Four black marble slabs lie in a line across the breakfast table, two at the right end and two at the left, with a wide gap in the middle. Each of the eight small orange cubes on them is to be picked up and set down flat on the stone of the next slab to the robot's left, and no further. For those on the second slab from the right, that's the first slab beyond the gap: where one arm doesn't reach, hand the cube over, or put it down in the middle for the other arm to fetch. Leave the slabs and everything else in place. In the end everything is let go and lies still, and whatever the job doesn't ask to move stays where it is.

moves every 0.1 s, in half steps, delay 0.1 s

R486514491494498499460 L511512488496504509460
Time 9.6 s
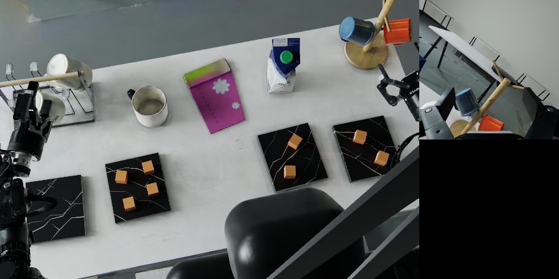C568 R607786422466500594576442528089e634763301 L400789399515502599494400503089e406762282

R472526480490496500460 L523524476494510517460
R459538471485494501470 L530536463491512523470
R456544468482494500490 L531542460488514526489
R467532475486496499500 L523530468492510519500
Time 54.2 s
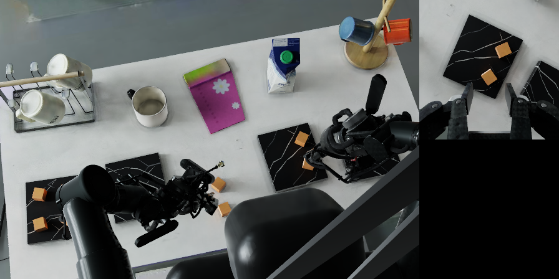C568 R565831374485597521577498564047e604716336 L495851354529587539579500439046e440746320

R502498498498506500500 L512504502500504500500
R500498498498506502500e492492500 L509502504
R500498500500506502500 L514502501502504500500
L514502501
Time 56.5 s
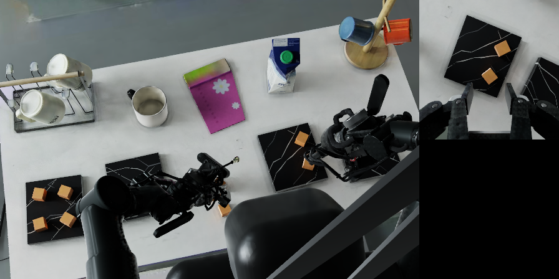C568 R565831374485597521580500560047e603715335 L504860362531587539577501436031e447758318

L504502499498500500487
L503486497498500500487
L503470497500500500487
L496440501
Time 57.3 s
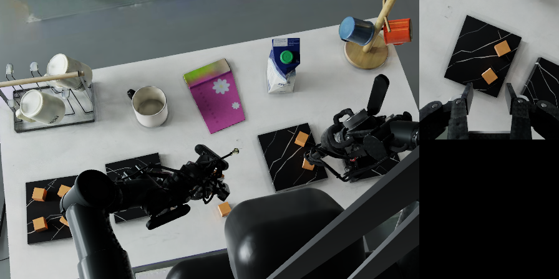C568 R565831374485597521580500560047e603715335 L503848362531587539577501436028e440750319

hold
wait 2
L472498506
L442496512
L450498512
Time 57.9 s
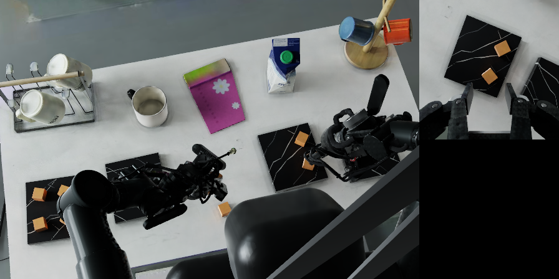C568 R565831374485597521580500560047e603715335 L500847362532587538576501435028e438750318

L453498510
L443496510
L423496518
L450496514
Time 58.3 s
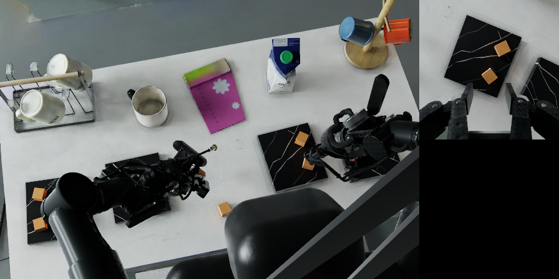C568 R565831374485597521580500560047e603715335 L489847364532587538576500435028e432747316

L450496514
L440496512
L420496520
L450498514
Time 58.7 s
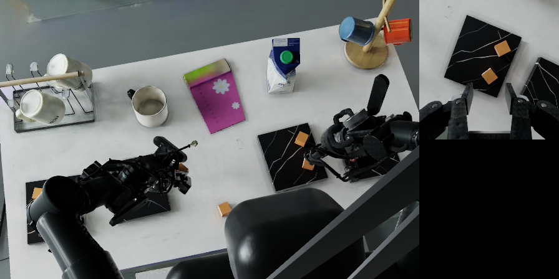C568 R565831374485597521580500560047e603715335 L478846367532587538576500435028e427745313

L450500512
L440502512
L429504516
L440514512
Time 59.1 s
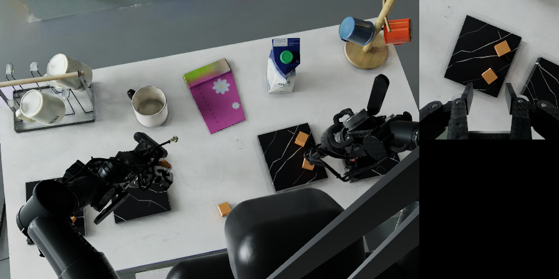C568 R565831374485597521580500560047e603715335 L467846369532587538576501435028e424744311

L451520510
L458522505
L475524503
L489526502
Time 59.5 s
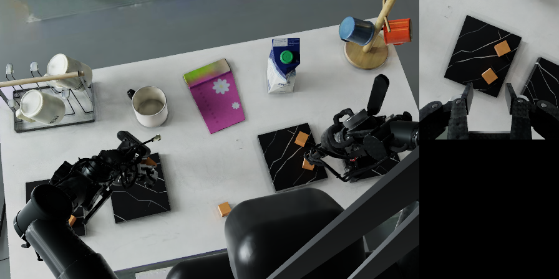C568 R565831374485597521580500560047e603715335 L458849371531587539577501436028e422746310

L498526500
L500522498
L501518496
L502516498
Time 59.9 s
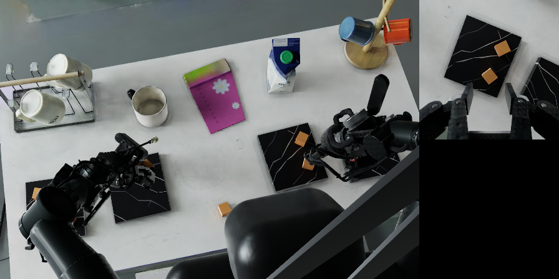C568 R565831374485597521580500560047e603715335 L456853372531587539577501436028e423749310

L502518498
L502516498
L503510497498500500520
L502508498498500500520
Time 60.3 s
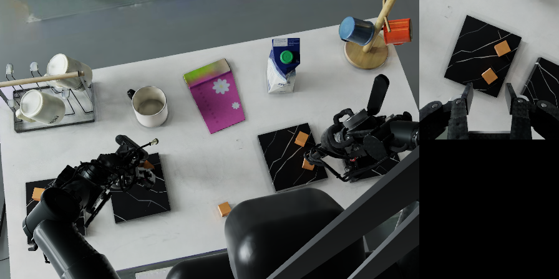C568 R565831374485597521580500560047e603715335 L456856372531587539577501436029e424751310

L502506498500500500515
L502504498
L505502497
L502502498
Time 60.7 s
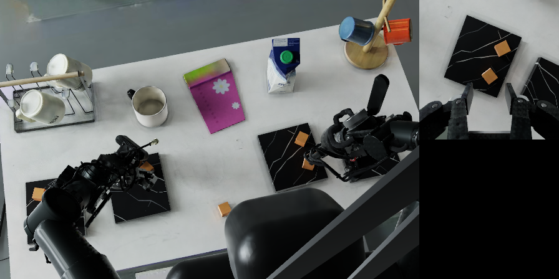C568 R565831374485597521580500560047e603715335 L456856372530587539577501436046e425752310

hold
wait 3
L502476498
L502454498
L521448490500510502500
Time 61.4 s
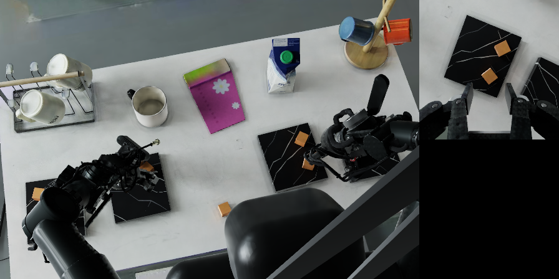C568 R565831374485597521580500560047e603715335 L457854371531587538577501436046e424750310

L541456478497518503500
L544468477498518502500
L544484475500516502500
L550498468499516504500
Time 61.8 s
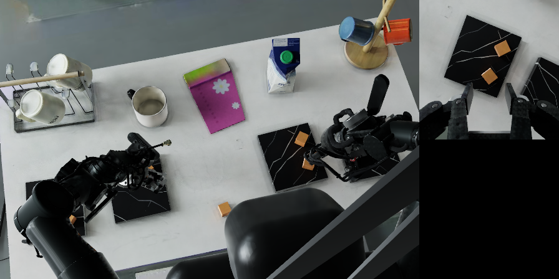C568 R565831374485597521580500560047e603715335 L465847367534588534569501428046e423743311

L564504460497520503500
L544502475498514502500
L544506477497512503500
L551510470499516504500
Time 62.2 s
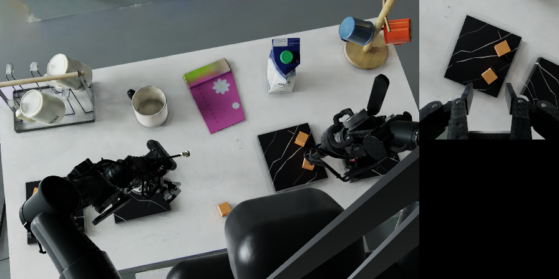C568 R565831374485597521580500560047e603715335 L475847361535589529561501421046e426742313

L568510459498522502500
L544506475498514502500
L544506475497512503500
L554508468499514504500
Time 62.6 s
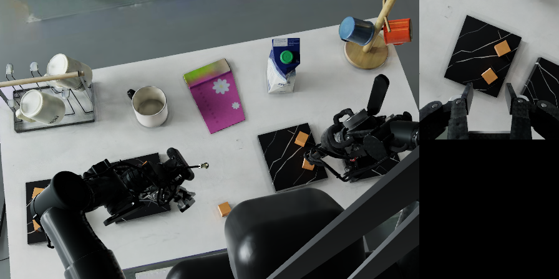C568 R565831374485597521580500560047e603715335 L485849355536590524552501415046e431743316

L563508462498516502500
L556508467498514502500
L549506473500512502500
L542504476500510500500
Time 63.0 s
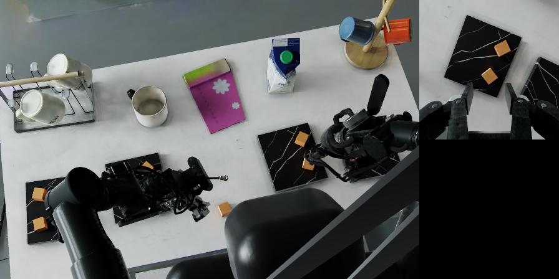C568 R565831374485597521580500560047e603715335 L495851348536591519544501410046e436744318

L525502487
L519502490498504500500
L519502488
L521502488500504502500e502514498
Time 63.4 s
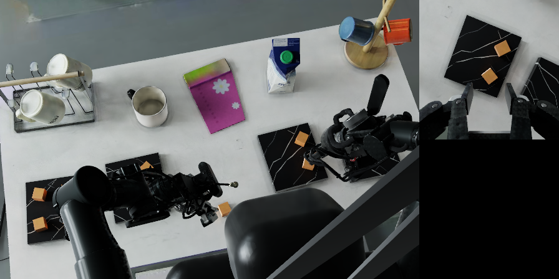C568 R565831374485597521580500560047e603715335 L500852345537591517540501409046e439746319

L519502490e500516498
L514502493
L512502492498504500500
L512502490
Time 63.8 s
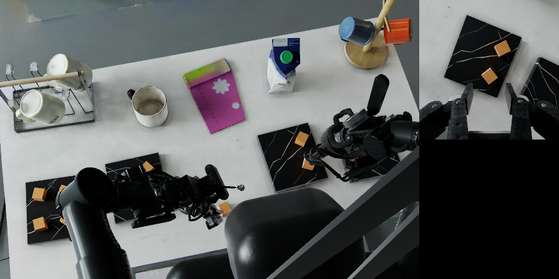C568 R565831374485597521580500560047e603715335 L503852344537591516539501408046e440748319

L514502493
L511500494500502500500
L507500495
hold
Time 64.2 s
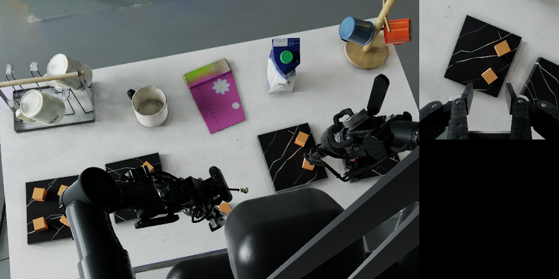C568 R565831374485597521580500560047e603715335 L505853342537592515537501407046e441749319

hold
hold
L510520502
L519540506
L520540502
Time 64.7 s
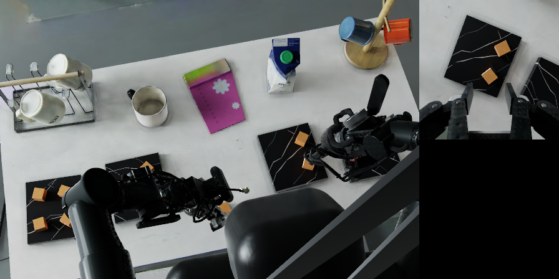C568 R565831374485597521580500560047e603715335 L507855343537592515537501407046e442750319

L514532501
L508520500500500500467
L504510501500500502467e495522493
L502504500502500500479e491516492
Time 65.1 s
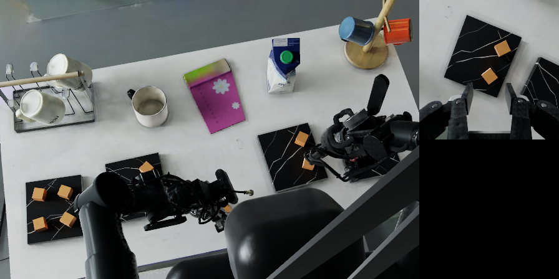C568 R565831374485597521580500560047e603715335 L509860343537592515536501407032e446755319

L498504500500498500486
L494488499500500502486
L494472499500500502486
L489440504
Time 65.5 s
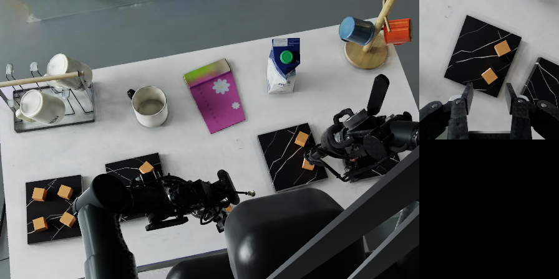C568 R565831374485597521580500560047e603715335 L510859343537592515536501407029e445755319

L482418508
L485444511e468468497
L492480510e483494494
L496500501
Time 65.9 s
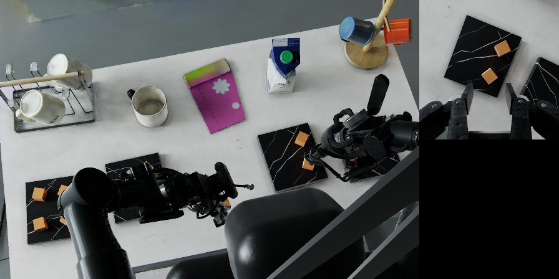C568 R565831374485597521580500560047e603715335 L508848344537592516536501407029e440748319

hold
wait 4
L470496506
L441496510
L423496516
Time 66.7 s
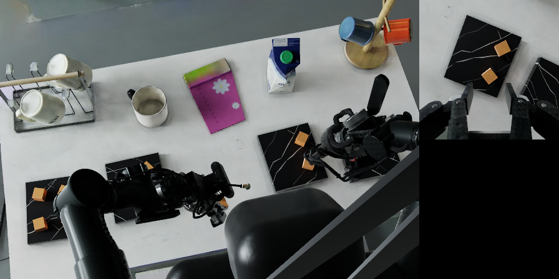C568 R565831374485597521580500560047e603715335 L504848344537592515536501407029e437748318

L425494517
L425494517
L452496512
L450498514
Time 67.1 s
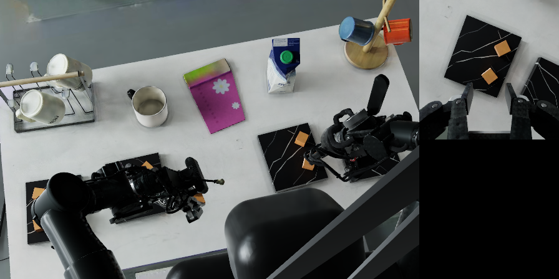C568 R565831374485597521580500560047e603715335 L490847346537592515536501407029e429743315

L440496512
L421496518
L452496512
L450498512
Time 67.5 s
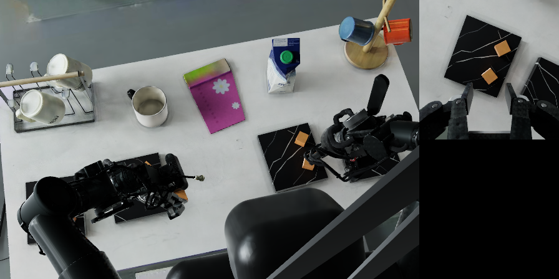C568 R565831374485597521580500560047e603715335 L479846348537592515536501407029e424741312

L440500512
L429504518
L442512512
L451520508
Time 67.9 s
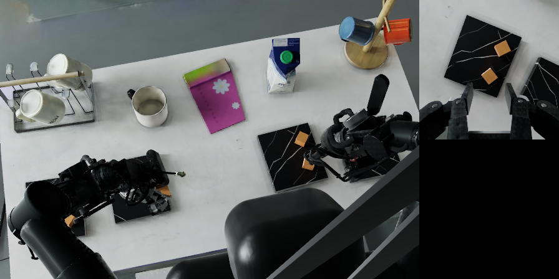C568 R565831374485597521580500560047e603715335 L468846351537592516536501407029e421740310

L460522506
L474524505
L487524501
L497524497
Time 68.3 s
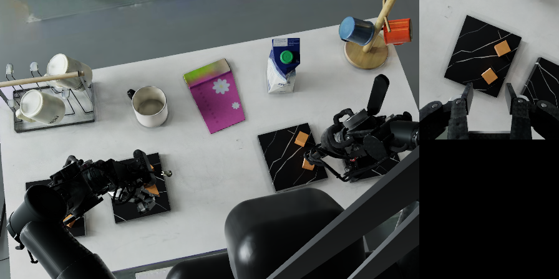C568 R565831374485597521580500560047e603715335 L461850352537592516537502407029e420743309

L498520498
L498518498
L500516498
L502516498
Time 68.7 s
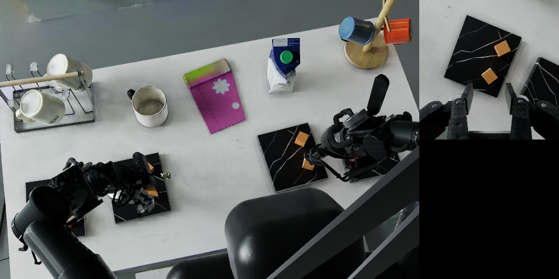C568 R565831374485597521580500560047e603715335 L461854352537592516537501407029e421746309

L502512498
L502510498498500500519
L500508498498500500519
L502504500500500500514
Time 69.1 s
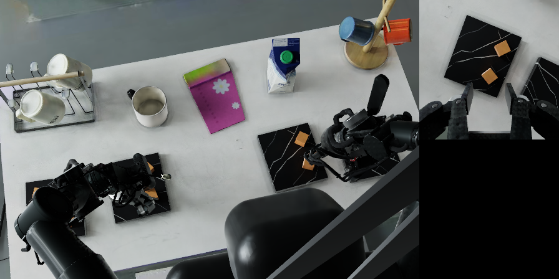C568 R565831374485597521580500560047e603715335 L461856352537592515537501407038e422748309

Le507496506
hold
hold
hold
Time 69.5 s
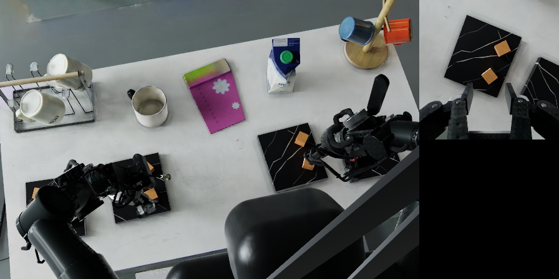C568 R565831374485597521580500560047e603715335 L460857352536592516537501407046e423748310

hold
hold
hold
hold
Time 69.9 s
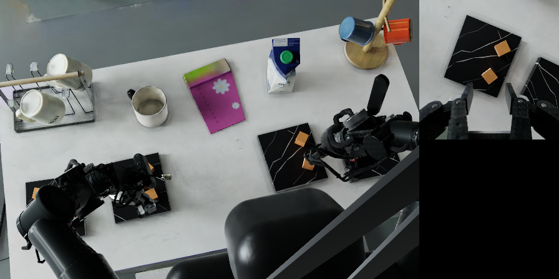C568 R565831374485597521580500560047e603715335 L461857352537592516537501407046e423747310

hold
L500482500
L500464500
L491442502
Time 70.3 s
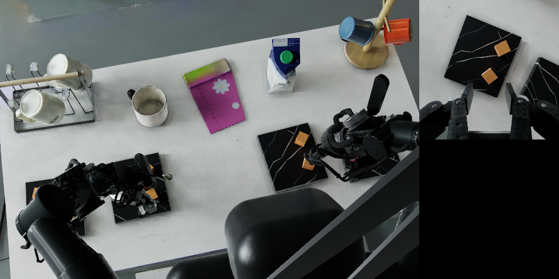C568 R565831374485597521580500560047e603715335 L462855352537592515537500407046e422745310

L487428501
L474420499
L462418496
L446432495
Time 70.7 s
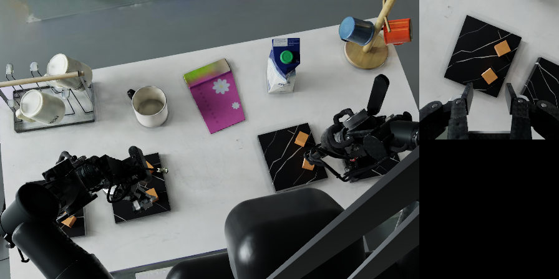C568 R565831374485597521580500560047e603715335 L459840351537592515536500407046e418735307

L442444494
L448462493
L458472495
L476488497e499482494
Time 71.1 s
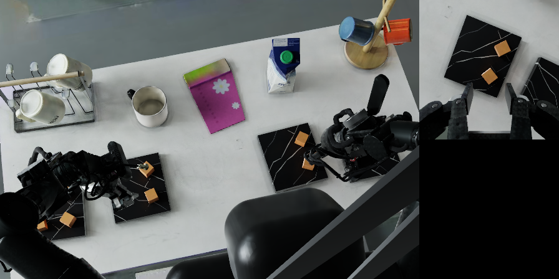C568 R565831374485597521580500560047e603715335 L449831349537592515537501407046e413727301

L490496500e505488503
hold
hold
hold
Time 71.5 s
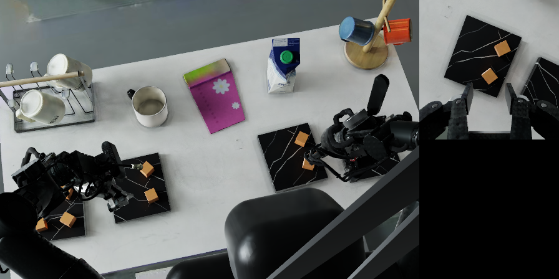C568 R565831374485597521580500560047e603715335 L447830349537592515537501407046e413725300

hold
hold
hold
hold
